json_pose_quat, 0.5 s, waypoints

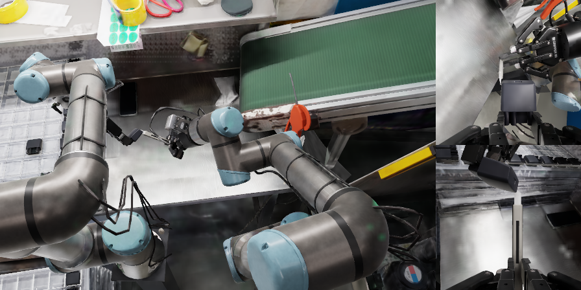R 296 140 192, 29 58 -76, 96 -19 22, 12. L 257 260 258, -35 -68 -65, -53 -43 73, 36. Camera -324 -17 1190, 52 1 -85, 1 -100 0
{"right": {"position": [0.296, 0.140, 0.192], "rotation": [0.128, -0.704, -0.622, -0.318], "gripper": 0.012}, "left": {"position": [0.257, 0.260, 0.258], "rotation": [0.419, 0.844, -0.333, -0.040], "gripper": 0.036}}

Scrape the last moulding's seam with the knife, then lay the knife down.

{"right": {"position": [0.299, 0.138, 0.192], "rotation": [0.128, -0.705, -0.621, -0.318], "gripper": 0.000}, "left": {"gripper": 0.000}}
